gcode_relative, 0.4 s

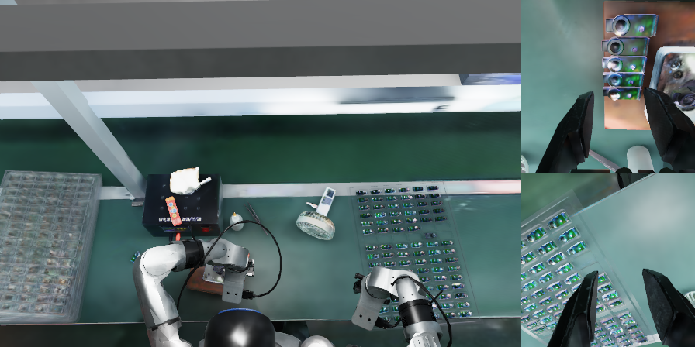R 154 -280 109, -1 0 -100, 41 91 -1, 36. L 222 31 38, -1 -2 -100, 17 98 -2, 40. Camera 37 -34 1119, 40 1 -92, -1 -100 -1

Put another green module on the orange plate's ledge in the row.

T1 G91 G1 X0.0 Y0.0 Z0.0 A0.0 B0.0 C0.0 S36.5
T2 G91 G1 X-0.1 Y-0.2 Z20.2 A0.2 B0.0 C-0.3 S36.5
